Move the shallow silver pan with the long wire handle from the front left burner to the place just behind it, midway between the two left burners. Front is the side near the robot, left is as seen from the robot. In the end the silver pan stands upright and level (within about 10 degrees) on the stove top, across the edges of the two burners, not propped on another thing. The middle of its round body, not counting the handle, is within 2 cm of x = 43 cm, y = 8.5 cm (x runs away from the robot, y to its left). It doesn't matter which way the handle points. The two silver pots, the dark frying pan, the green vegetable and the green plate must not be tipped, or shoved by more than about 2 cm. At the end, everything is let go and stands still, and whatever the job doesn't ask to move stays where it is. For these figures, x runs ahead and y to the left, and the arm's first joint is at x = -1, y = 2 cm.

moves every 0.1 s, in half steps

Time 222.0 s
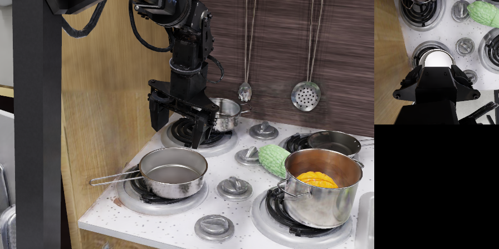C528 R501582403492598517416484551056

R514510488492500497478
R522522480487502495478
R526526478487502495487
R521520484491502496500
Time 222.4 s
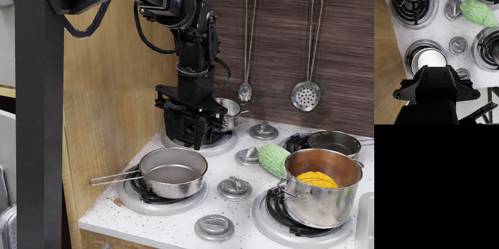C528 R504583400495599512415490551035

R517522485491502496500
R512522488491502496500
R508524487490502498500
R508522489490502498500
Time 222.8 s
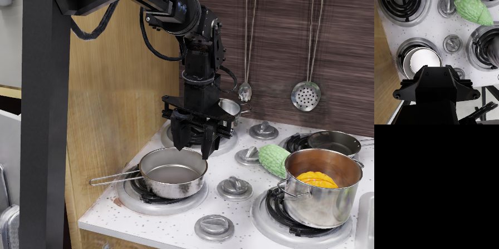C528 R506586398498600507414495551035

R508520491490502498500
R508520491492504497500
R507518493494504497500
R503514494
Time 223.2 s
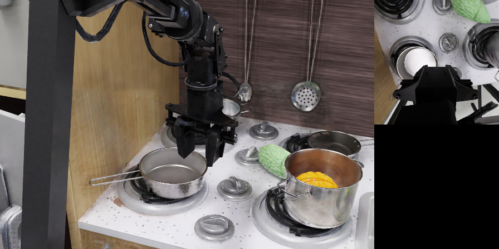C528 R508588397500600502414499551035

R501512496
R500508498
R502508498
R500510498
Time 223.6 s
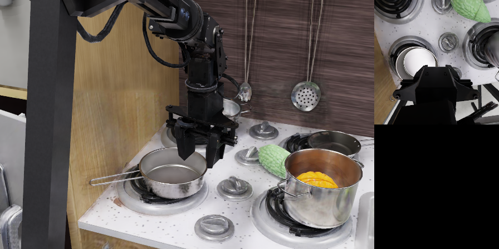C528 R508588397500600502415499552035

R500506498
hold
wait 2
R500528498
R499556494498500502500
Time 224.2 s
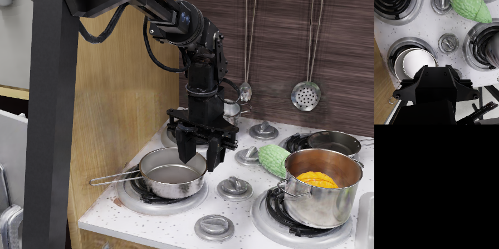C528 R508592397500600502415499553035

R498548491
R499532496
R502526500
R500518500500500500465
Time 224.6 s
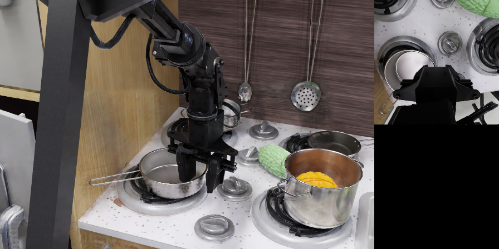C528 R508598397499600500415499553029

R498508498500500500465
R500502500500500500478
R500500500500500500493
R500502500500500500493
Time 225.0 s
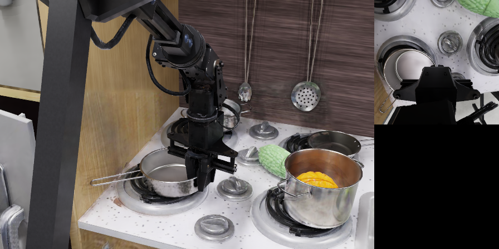C528 R508598397500600501415499553008

R500504498500500500493
R500484498
R500464500
R502446509500484500494
R507438518502468500494
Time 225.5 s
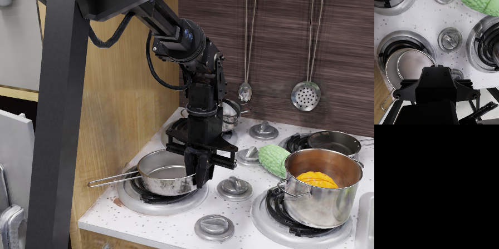C528 R508595396498600497412500547007

R509456520504478499494
R504474511504494499494
R502486502
R502488502
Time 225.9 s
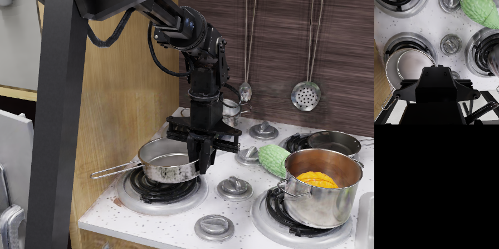C528 R508592397499600498409500541006

R501488504
R502488502
R502490502
R500494502
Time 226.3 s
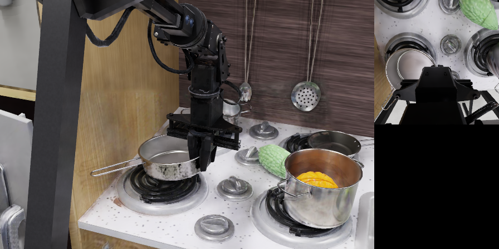C528 R508591398499600498409500541006

hold
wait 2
R503496529500488500494
R502494555500478500494
R503502572502474500494
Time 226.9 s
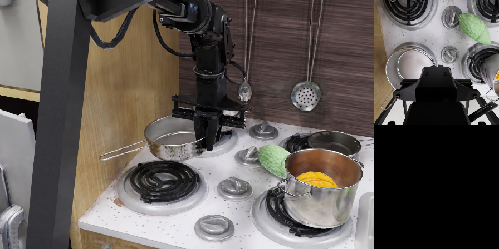C528 R511586405500600502406500533006

R501514571498474500494
R493518550496482501494
R491522547498482502494
R493524550498480502494
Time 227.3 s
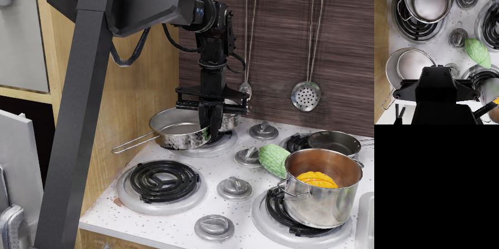C528 R512588415500600501402500521006

R495524550500482500494
R490534533498482500494
R490536521498484502494
R491534517498486502494
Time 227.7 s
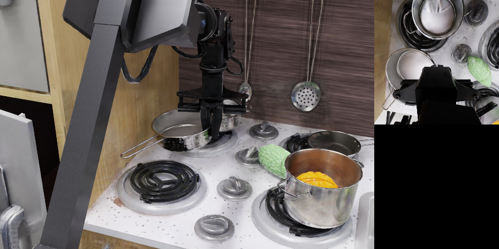C528 R513592422500600501401500510006

R491528515498488500494
R490522512500490500494
R491520506500494500494
R491522504
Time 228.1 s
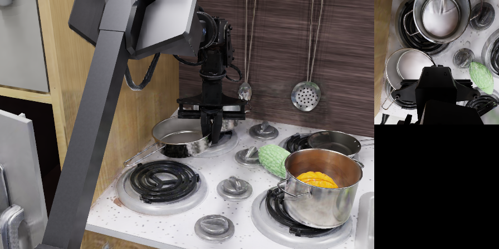C528 R513595423500600500400500506006

R491522502
R491524502
R492518501
R490512500
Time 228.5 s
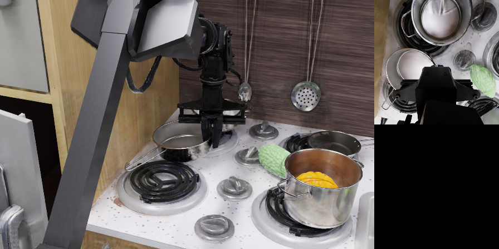C528 R513597423500600501400500506006

R489508502
R491508502
R491508502
R490508500
R490508500
R492506501
R496506499
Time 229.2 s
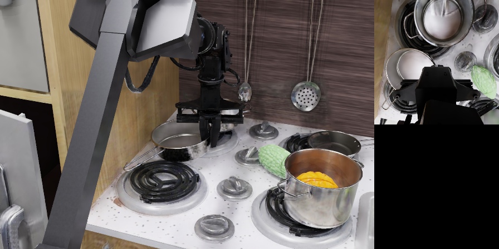C528 R512597424500600502400500505006

R498504498
R498504498
R498504500
R498504500
hold
R498502500500500500520
R500502498500500500520
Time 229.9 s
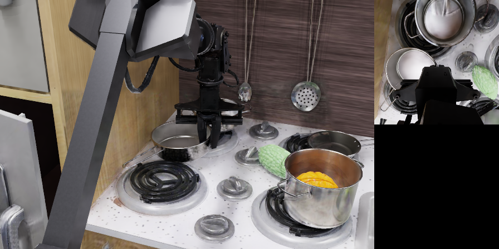C528 R512598423500600501400500505017

R500500500500500500516
R504494503
R506494503
R506494501
R504494501
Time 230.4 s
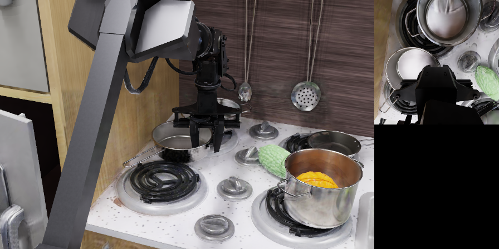C528 R511599423500600500400500505025

R504462501500500500515
R504426501500500500515
R498398489500500500509
R493384480
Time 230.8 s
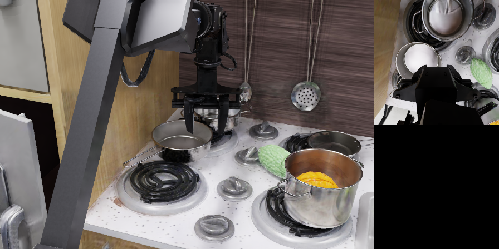C528 R510588421499600497400499504039

R496422487
R500466498
R502492498
hold
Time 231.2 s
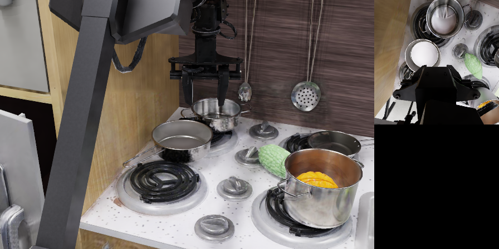C528 R510579421500600501400500504039

hold
hold
hold
hold
hold
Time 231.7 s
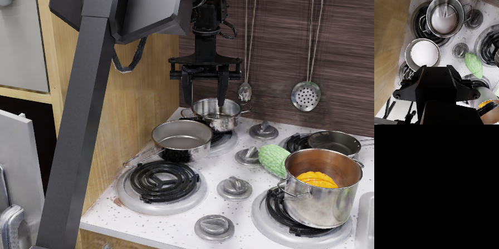C528 R510579421500600501400500504039

hold
hold
hold
hold
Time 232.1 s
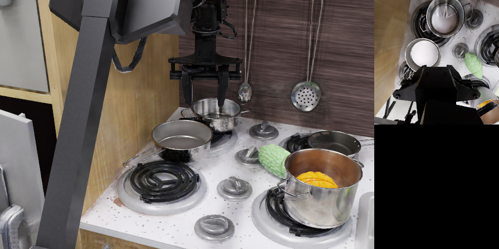C528 R510579421500600501400500504039

hold
hold
hold
hold
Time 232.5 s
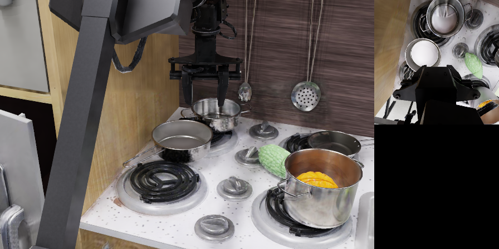C528 R510579421500600501400500504039

hold
hold
hold
hold
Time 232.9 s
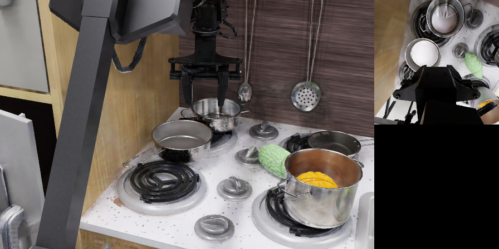C528 R510579421500600501400500504039

done
